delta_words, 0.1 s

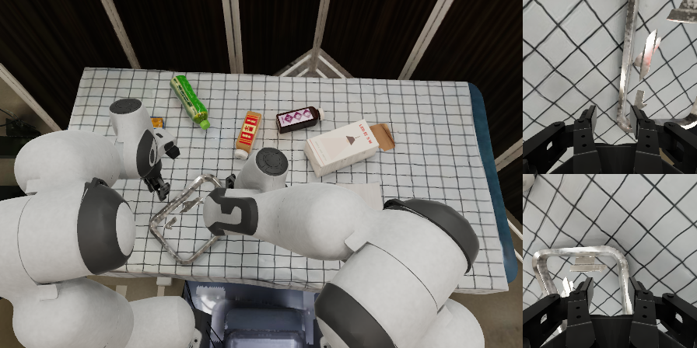R -72 1028 343, -27 96 4, 60 20 -77, 40. L -307 1041 388, -1 97 -26, 74 -17 -65, 39. Camera 1133, -1 92 39, 100 1 0

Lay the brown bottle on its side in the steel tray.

R right 76 up 18 away 36 tipnear 3 cw 3 tipright 2 open 7 L right 59 up 21 away 49 ccw 5 tipleft 1 open 7
